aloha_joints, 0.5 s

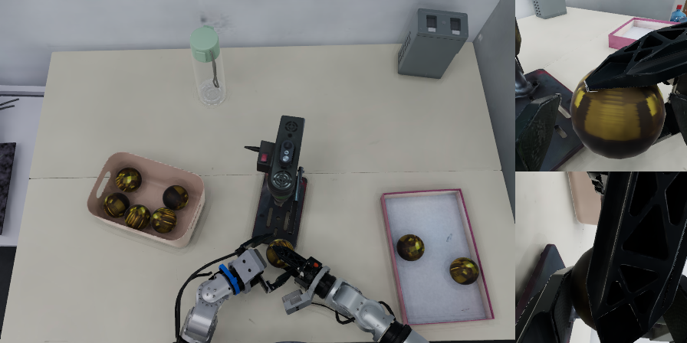R joints -22 -41 46 -14 -51 -6 -2, 283 14 93, 57 81 -12, 7 9 99, 56. L joints -8 20 -9 -27 -11 32 -37, 284 8 94, 55 -81 -18, -83 -56 0, 80. Camera 55 58 1079, 39 0 -92, 3 -100 1
[-0.133, 0.345, -0.160, -0.472, -0.196, 0.558, -0.638, 0.99, -0.391, -0.719, 0.799, -0.244, -0.898, -0.097, -0.040, 0.69]

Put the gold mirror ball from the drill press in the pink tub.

[-0.128, 0.334, -0.166, -0.477, -0.197, 0.564, -0.631, 0.99, -0.391, -0.719, 0.799, -0.244, -0.898, -0.098, -0.040, 0.56]
